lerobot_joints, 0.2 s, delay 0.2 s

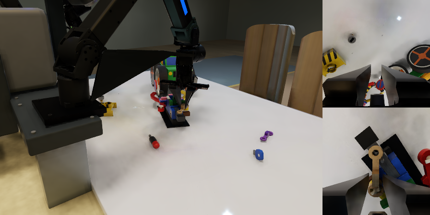R joints 14 136 84 -37 2 -14, 393 -162 76, -1 -1 -100, -45 89 -1, 20. L joints 10 64 29 -28 5 68, 247 277 224, 42 0 -91, 79 48 37, 18. Camera -146 -737 383, 56 74 -37, 79 -61 0
{"right_j1.pos": 13.9, "right_j2.pos": 135.9, "right_j3.pos": 84.0, "right_j4.pos": -37.2, "right_j5.pos": 2.4, "right_j6.pos": -13.9, "right_grip.pos": 23, "left_j1.pos": 9.8, "left_j2.pos": 63.8, "left_j3.pos": 29.2, "left_j4.pos": -28.1, "left_j5.pos": 5.5, "left_j6.pos": 68.2, "left_grip.pos": 21}

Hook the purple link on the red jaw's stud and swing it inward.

{"right_j1.pos": 13.6, "right_j2.pos": 133.0, "right_j3.pos": 85.0, "right_j4.pos": -41.1, "right_j5.pos": 2.4, "right_j6.pos": -14.0, "right_grip.pos": 25, "left_j1.pos": 9.8, "left_j2.pos": 63.8, "left_j3.pos": 29.2, "left_j4.pos": -28.1, "left_j5.pos": 5.5, "left_j6.pos": 68.2, "left_grip.pos": 20}
